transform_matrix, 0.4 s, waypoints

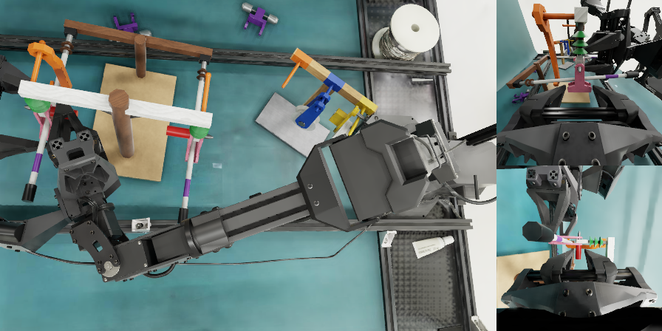R 21 104 171, 92 38 -12, 11 4 99, 25. L 32 143 119, -13 -99 -8, -99 13 2, 62. Camera -171 -3 758, 22 -22 -95, -3 -97 22
right matrix: -0.382 0.109 0.918 0.021 0.924 0.041 0.379 0.104 0.003 0.993 -0.117 0.171; gripper: 0.025
left matrix: 0.005 -0.991 -0.132 0.032 -0.084 0.131 -0.988 0.143 0.996 0.016 -0.083 0.119; gripper: 0.062

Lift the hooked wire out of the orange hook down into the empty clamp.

right matrix: -0.386 0.109 0.916 -0.028 0.922 0.036 0.384 0.097 0.009 0.993 -0.115 0.170; gripper: 0.026
left matrix: 0.091 -0.992 -0.082 0.059 -0.099 0.073 -0.992 0.176 0.991 0.099 -0.092 0.133
